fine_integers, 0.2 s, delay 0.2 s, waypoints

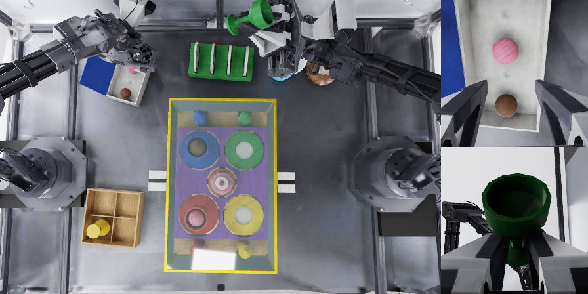R 257 -46 371, 0 82 57, 100 2 -3, 11. L 292 234 90, 5 14 -99, -27 -95 -15, 40. Camera -2 -7 865, 9 1 -100, 0 -100 -1
25716,-4610,37050,-7638,-7370,-14036,1074,29243,23449,8961,-29639,4220,-513,4038

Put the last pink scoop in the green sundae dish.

25661,-4529,37125,-7652,-7374,-14039,0,29193,24037,8133,-29420,4150,-277,3938
